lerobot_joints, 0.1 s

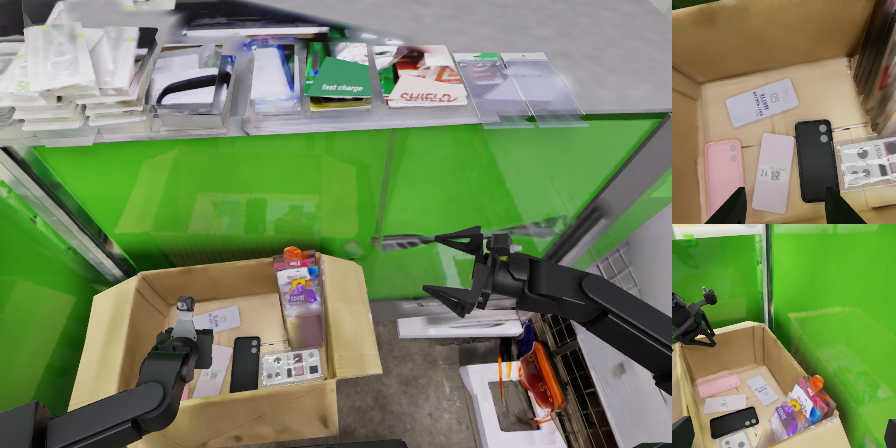R joints 69 108 -70 -117 -94 23 7, 383 -158 580, 39 90 -19, 92 -39 2, 99. L joints 66 -71 -89 138 78 63 -41, 356 302 349, 60 1 -80, -8 -100 -6, 41. Camera 92 50 1140, 56 -6 -83, -6 -100 3
{"right_j1.pos": 68.7, "right_j2.pos": 108.4, "right_j3.pos": -70.1, "right_j4.pos": -116.6, "right_j5.pos": -93.9, "right_j6.pos": 23.1, "right_j7.pos": 7.5, "right_grip.pos": 99, "left_j1.pos": 65.6, "left_j2.pos": -71.3, "left_j3.pos": -89.1, "left_j4.pos": 138.2, "left_j5.pos": 77.6, "left_j6.pos": 63.4, "left_j7.pos": -41.3, "left_grip.pos": 41}

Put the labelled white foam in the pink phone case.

{"right_j1.pos": 72.3, "right_j2.pos": 112.4, "right_j3.pos": -68.8, "right_j4.pos": -113.0, "right_j5.pos": -91.4, "right_j6.pos": 26.9, "right_j7.pos": 4.6, "right_grip.pos": 99, "left_j1.pos": 62.2, "left_j2.pos": -72.9, "left_j3.pos": -88.9, "left_j4.pos": 134.7, "left_j5.pos": 80.1, "left_j6.pos": 61.1, "left_j7.pos": -38.6, "left_grip.pos": 41}
